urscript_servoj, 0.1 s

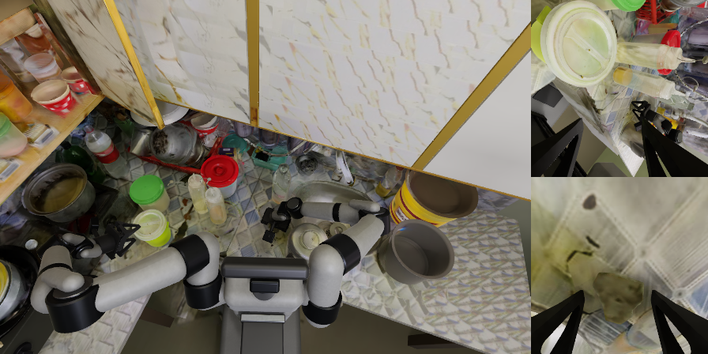R joints -61 40 -90 -108 -36 0 -59, 328 -50 16, 2 3 -100, 36 93 3, 69. L joints -48 130 -72 -104 126 55 -40, 193 446 248, 58 -47 -66, 52 -41 75, 59. Camera -149 10 1167, 54 -1 -84, 1 -100 2
servoj([-1.0566, 0.7005, -1.5754, -1.8818, -0.6311, -0.0015, -1.0364]) # right
rq_move(59) # right
servoj([-0.8317, 2.2643, -1.2549, -1.8120, 2.1909, 0.9528, -0.6896]) # left
rq_move(88) # left

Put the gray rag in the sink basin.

servoj([-1.0420, 0.6869, -1.5791, -1.8694, -0.6478, 0.0084, -1.0239]) # right
rq_move(58) # right
rq_move(84) # left
